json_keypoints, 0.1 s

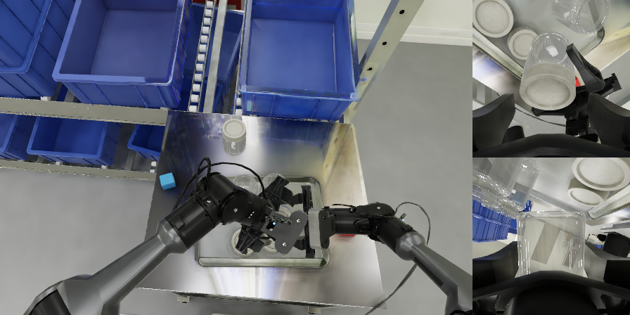R 280 -34 132, 5 92 -39, -92 -10 -38, 74. L 256 -19 210, 13 -49 -86, 80 -46 38, 85. Camera 73 58 819, 48 3 -88, 7 -100 1
{"right": {"points": [273.5, -144.9, 178.9, 323.5, -29.6, 150.1, 236.7, -39.4, 114.6]}, "left": {"points": [241.3, 39.8, 313.3, 298.6, -43.0, 229.5, 214.2, 5.7, 189.7]}}

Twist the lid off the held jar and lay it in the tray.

{"right": {"points": [280.3, -142.8, 169.6, 325.9, -30.2, 135.8, 253.1, -35.1, 109.9]}, "left": {"points": [241.3, 39.8, 313.3, 298.8, -43.1, 229.5, 213.9, 5.8, 189.6]}}
